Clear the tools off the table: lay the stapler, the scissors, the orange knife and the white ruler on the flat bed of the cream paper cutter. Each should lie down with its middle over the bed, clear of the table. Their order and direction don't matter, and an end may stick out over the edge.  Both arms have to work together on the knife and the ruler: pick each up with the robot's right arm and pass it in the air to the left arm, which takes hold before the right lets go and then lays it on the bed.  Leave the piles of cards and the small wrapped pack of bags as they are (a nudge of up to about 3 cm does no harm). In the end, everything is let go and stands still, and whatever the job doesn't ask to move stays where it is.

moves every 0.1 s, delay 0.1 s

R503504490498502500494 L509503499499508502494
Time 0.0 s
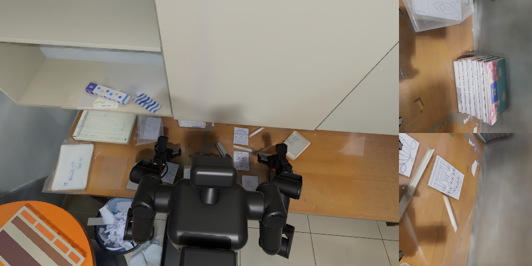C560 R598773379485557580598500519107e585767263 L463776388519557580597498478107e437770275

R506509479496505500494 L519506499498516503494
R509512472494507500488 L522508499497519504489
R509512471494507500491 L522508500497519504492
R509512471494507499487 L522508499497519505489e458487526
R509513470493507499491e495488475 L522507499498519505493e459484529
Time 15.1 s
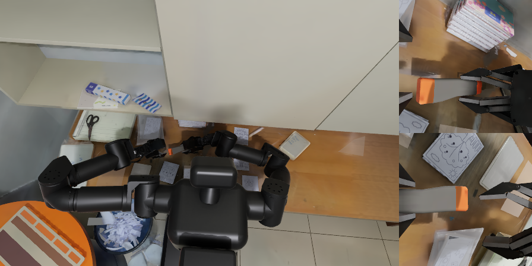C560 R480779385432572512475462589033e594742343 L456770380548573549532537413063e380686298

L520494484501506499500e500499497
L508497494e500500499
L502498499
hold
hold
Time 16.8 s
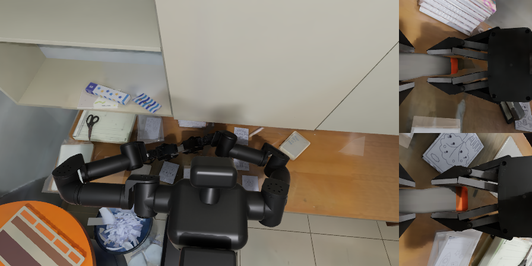C560 R480779385432572512475462589033e594742343 L471778381554571546526538411038e380702308

L500500500500500500463
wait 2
R500500500501500500526
R500500500501500500526
R500500500500500500523
R501501500500500500507
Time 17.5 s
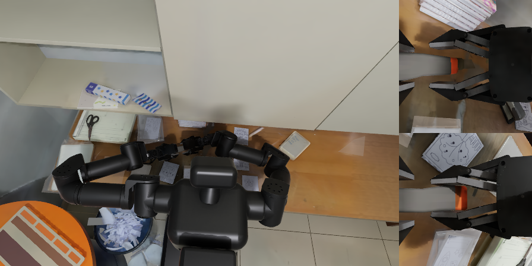C560 R480778385432572512475461589053e595742343 L471778381554571546526538411038e380702308

hold
hold
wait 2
R510490499 L492499498
R521479497 L484499495
R526472499 L477501495
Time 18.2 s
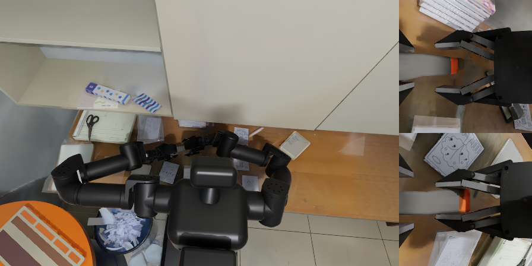C560 R483776384432572512475462589057e597742343 L469777380554570546526538411038e380700307

R517480500 L485501496
R515493502500501500500 L478500499499496500490
R519502501498502499500 L469498499499493499490
R522504502498502499500 L461500501499491499490
R523504501498502500500 L463500505499489498490
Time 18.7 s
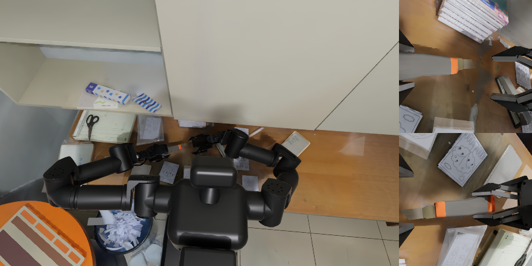C560 R493771384432573512476463590057e605739339 L457776380552570549532537413038e380691300

R525505501498503500500 L463501510498486498490
R523505501498503500500 L468500510499488498490
R524504501498503500500 L469498512499487497490
R527505502497503500500 L467498514499485497490
R522505502498503500500 L472498513500488498490
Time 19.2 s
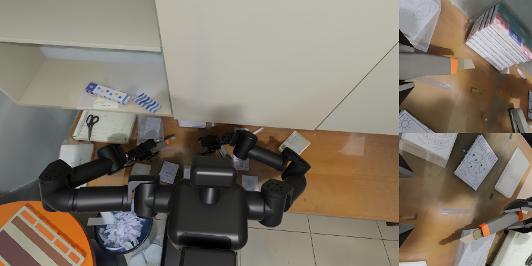C560 R505774384433573513480466592057e614737333 L440776385543569558553533421038e381685296

R522505502498503500500 L472499512499488498490
R525505501498503500500 L468498513499485497490
R524504502498503500500 L472498512499488498490
R523504501498503500500 L472498512499488497490
R526505501498503500500 L468498514499486497490
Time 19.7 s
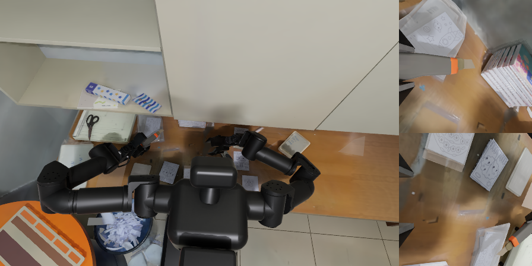C560 R517776385434574514485469594057e621735325 L426776391532569565571528435038e381684294

R523504501498503500500 L472498512500488498490
R523505502497503500496e509499486 L472499511499488497490
R526505502497503500500e510498484 L468499513498486496490
R524505503498504499500 L471498512499488498490
R523504502498504500500 L473497512500488498490
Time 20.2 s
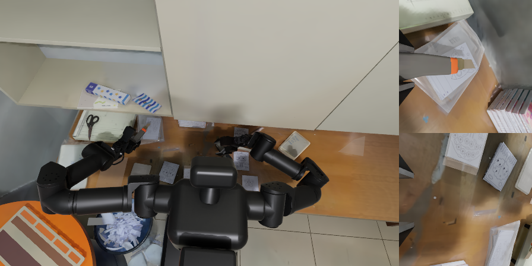C560 R529778385435574514490473596054e627733318 L411776397520570569585522453038e381685294

R525504502498503500500 L469498513499486496490
R524505502498503500500 L471498512499488497490
R524505502498503500500 L471498512499488497490
R526505502497504500500 L468498513498486496490
R524504503498504500500 L471498512499488497490
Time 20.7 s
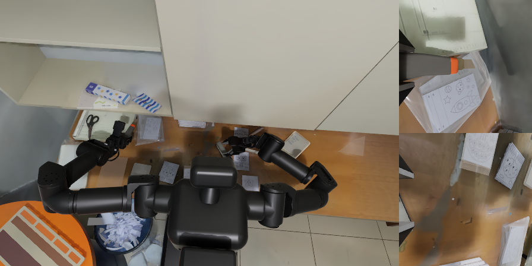C560 R541781385435575515495476597054e632729312 L397776403509571570595515473038e380687295

R524504502498503500500 L471497513499488497490
R527505502497503500500 L468498512498486496490
R524504502498503499500 L471496512499488497490
R524504502498503500500 L471497512499488497490
R525504502497504500500 L468498513499486496490
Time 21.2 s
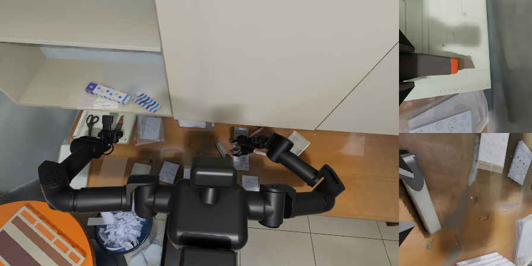C560 R553783386436575515500480598054e635724307 L382775408497573568600508495038e380691298

R525505502498504499500 L471497512499488497490
R523503501498503500495 L471499512499489497490
R526504502497504501495 L467501513499487496490
R525504503498504500500e503497492 L469501512499488497490
R528505502498504500500 L473506511500491498490
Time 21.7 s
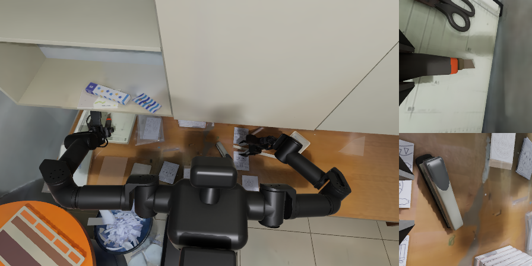C560 R565785386436575516506484599050e638720303 L366776414487576564598502517038e380696304

R532505501497504500500 L474513511500493498490
R538506502496505500500 L480516507499496498490
R536505503496505500500 L487513504
R537506503496505500500 L493506502500500500517
R536505503497505501500 L497502501500500501517
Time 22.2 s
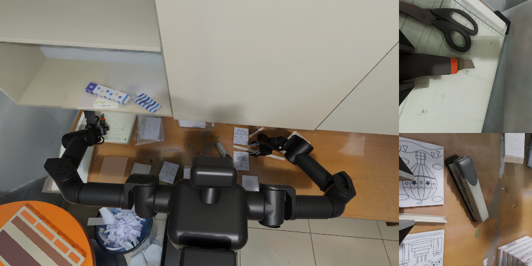C560 R581787387437576516513490599049e639717299 L357782418484577562597500525038e380702309

R534505502497505500500 L503491489500500500520
R531505502497505500500 L507483477500500500510
R524503502498504500500 L505482474500500501505
R524503502498504500495 L507484474500500500507
R524502501497503501495 L508483474499500500507
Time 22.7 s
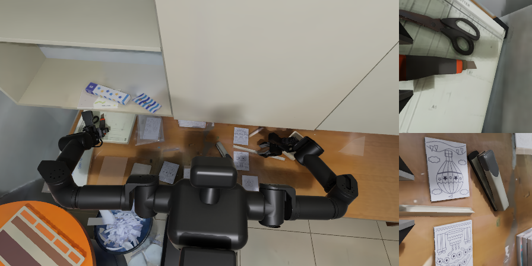C560 R596789387438576517521494598049e640715298 L359776411484576562597500525058e380695302

R523503502497503500500 L506483475499500501505
R513502502 L505490486
R509500502500502501500 L503492488500500500506
R511500502 L504491488500500499506
R512501501499502500500 L502490488500500500505
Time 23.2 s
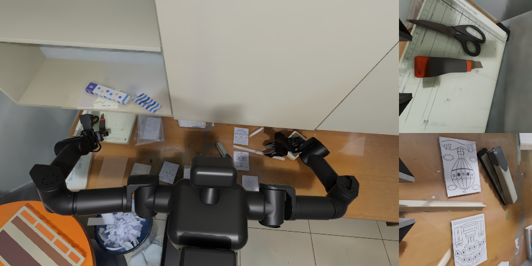C560 R604791387438576517524498597045e640716298 L361770401484577562597500525066e380686294

R509501501 L503493491
R507500501 L503494492
R506500501499501501500 L502495494
R504500501 L501496495
R503499502 L501496495
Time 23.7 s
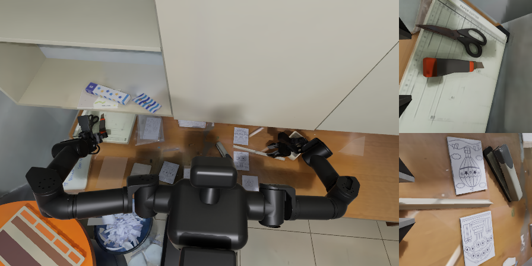C560 R608791387438577517526499596045e639716298 L362766397484577562597500525069e381682290

R503499502 L501496495
R504499502 L502496496
R504499502500501500500 L502497497
R502499502 L501498498
R500498502
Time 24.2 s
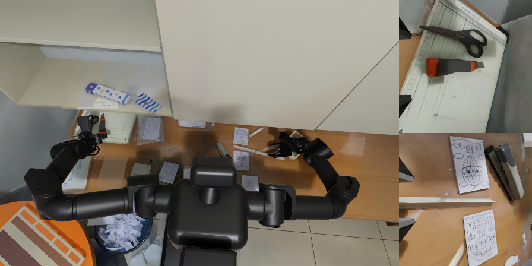C560 R610792387438577517527500596045e639716298 L362765395484577562597500525069e382681288

R500498502
R500498502
hold
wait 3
L502501502501501500500e500501501
L508504508501504499500e498505504
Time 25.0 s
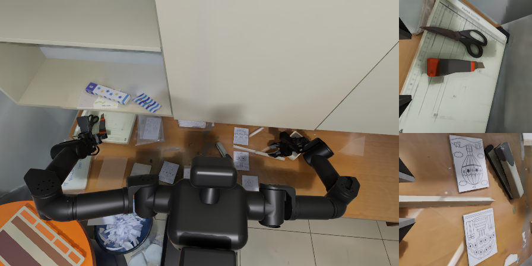C560 R610791388438577518527500596045e639716299 L363765395484577562597500525069e382681288

L518509515501508498500e496510509
L529512523502512498500e495515514
L539515529503516497500e494520518
L550517533504520496500e495525522
L559518535505523496500e496529526
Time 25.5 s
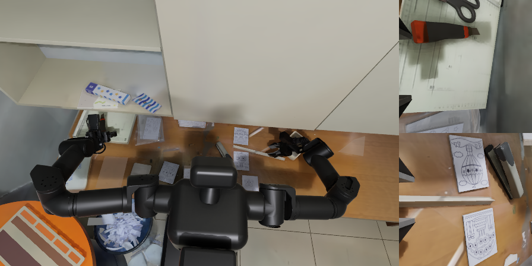C560 R610791388438577518527500596045e639716299 L377770405501575566600495504069e380688295

L570520535505526495500e498532530
L579520533504528495500e500535534
L587519529505530495500e504537537
L594517524505532495500e508538539
L600516517505534495500e513539541
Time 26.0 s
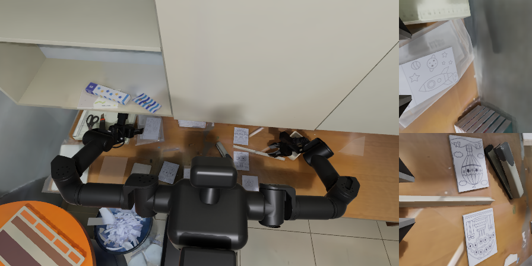C560 R610791388438577518527500596045e639716299 L417780420541567562588489454069e381705311

L603514510505534495500e518540542
L604514501505535496500e523539542
L603510494505536498500e529537542
L600507488505535499500e534535541
L596505483505534500500e538532539
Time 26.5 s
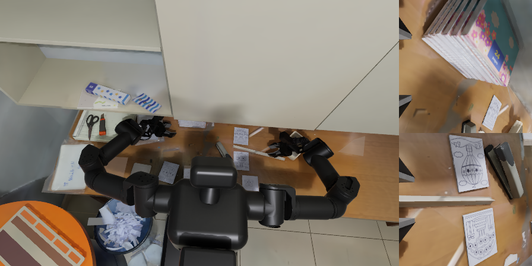C560 R610791388438577518527500596045e639716299 L469787419575560528541491409069e393724331

L590504478506534501500e542528537
L584501476506533502500e545525534
L576501474506531504500e547522531
L570498474506529504500e547518527
L562497474506526505500e547514523
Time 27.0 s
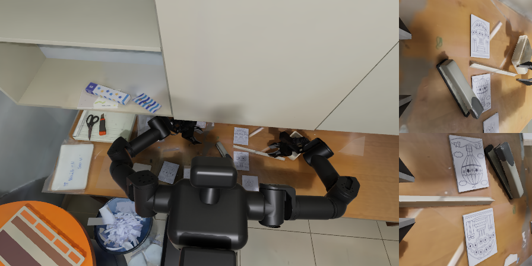C560 R610791388438577518527500596045e639716299 L511789405576564487482501402069e415737348

L555496476507523505500e545511519
L548495477507521505500e543509515
L541495480506519506500e540506513
L535494483505516505500e537504510
L529494486505513504500e531502507
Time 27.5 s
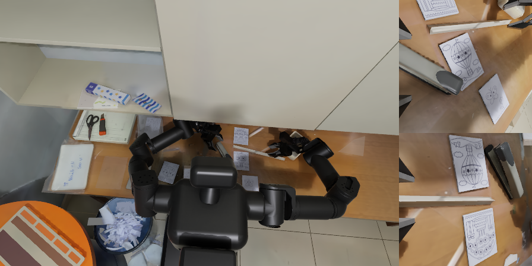C560 R610791388438577518527500596045e639716299 L535787392559573467445507417069e436742356

L522495489504510504500e524501505
L516496492503507503500e518500503
L510498496502503502500e510500502
L504500499e504500500
hold
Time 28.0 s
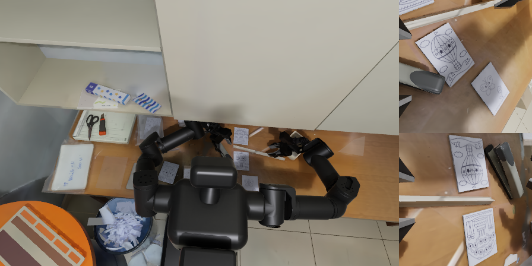C560 R610791388438577518527500596045e639716299 L544785387551578464434508426069e446742358

hold
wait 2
L492500504500508500500
L485500509500515500500
L485507511500515500494
L490512506500515500494
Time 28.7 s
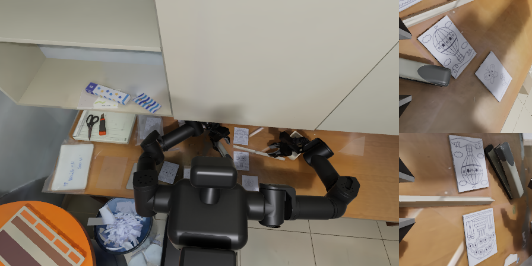C560 R610791388438577518527500596045e639716299 L540786389545578457424509436069e448741359

L500521496500508501495
L509525490e508500500
L511529486e506503499
L507529489
L505523493
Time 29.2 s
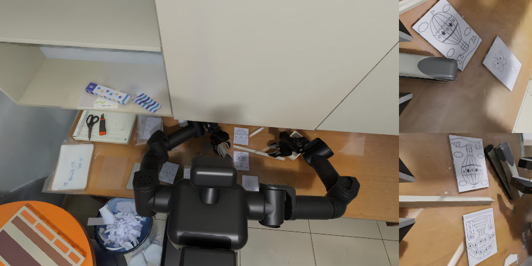C560 R610791388438577518527500596045e639716299 L542796386540579453418509444064e454740360

L503518495
L501509498500500500460
L500504499500500500460
L500501499500500500460
L499501499500500500464
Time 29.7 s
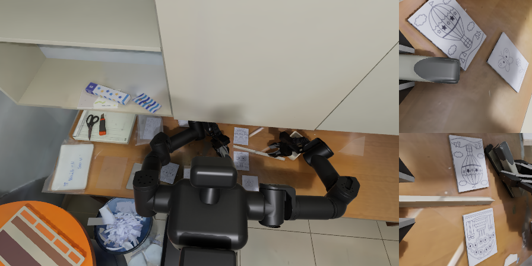C560 R610791388438577518527500596045e639716299 L543802385540579453418509444035e456742359

L499502500500500500465
L499502500500500500465
hold
hold
L496490500500498500490
L493478501500496500490
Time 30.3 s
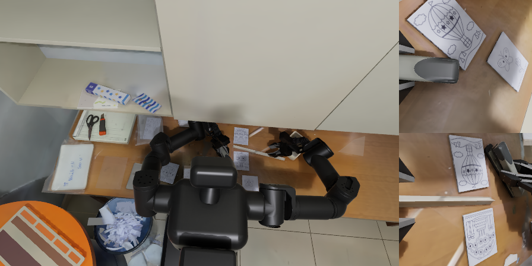C560 R610791388438577518527500596045e639716299 L543802384540579453418508443035e454742359

L485470502500490499490
L478468503500484498490
L471471503500482499490
L472471501501482499490e451492489
L473471501501482498490e455491488
